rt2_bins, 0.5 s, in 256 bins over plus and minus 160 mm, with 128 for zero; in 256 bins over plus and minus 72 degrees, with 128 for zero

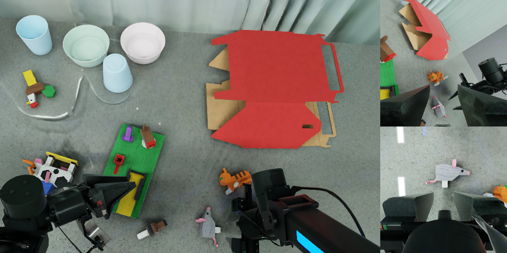R 272 -152 48, 2 33 -94, 100 -7 0, 35. L 346 70 173, 43 -87 -24, -46 -44 77, 40. Camera 168 6 853, 40 -9 -91, -2 -100 8

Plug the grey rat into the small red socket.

0 129 133 118 128 128 127 152 128 128 128 128 128 128 127
